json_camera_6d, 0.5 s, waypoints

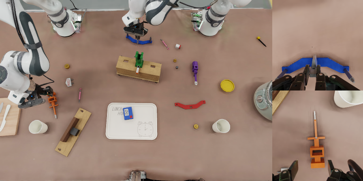R -529 33 996, 1 27 96, -96 29 -7, 59. L 11 -369 1162, 3 33 94, -97 -24 11, 14. Camera 1050, -2 -33 -94
{"right": {"position": [-0.529, 0.033, 0.996], "rotation": [0.295, 0.919, -0.263, -0.955, 0.288, -0.066], "gripper": 0.059}, "left": {"position": [0.011, -0.369, 1.162], "rotation": [-0.260, 0.913, -0.315, -0.965, -0.236, 0.114], "gripper": 0.014}}

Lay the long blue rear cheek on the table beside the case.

{"right": {"position": [-0.531, 0.037, 0.996], "rotation": [0.303, 0.915, -0.265, -0.953, 0.292, -0.082], "gripper": 0.060}, "left": {"position": [0.012, -0.366, 1.168], "rotation": [-0.260, 0.913, -0.314, -0.965, -0.236, 0.113], "gripper": 0.000}}
